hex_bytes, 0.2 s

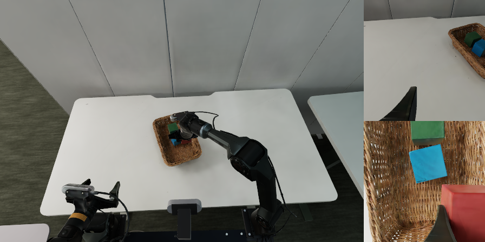R 1 842 454, -6 97 23, 97 0 24, 49. L -291 687 186, 10 49 87, 99 -2 -11, 101. Camera 980, -2 84 54, 100 2 0

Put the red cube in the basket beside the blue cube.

75871D8D281A7FB782F04800800800800800800000
